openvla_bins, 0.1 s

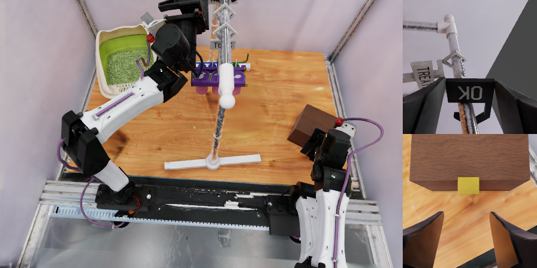R 411 51 863, 41 -37 84, 86 46 -21, 60. L -4 -356 625, 2 -99 16, -23 -16 -96, 68. Camera 921, 1 -46 -89

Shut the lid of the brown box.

128 128 128 128 128 128 174 127 129 133 128 142 123 150
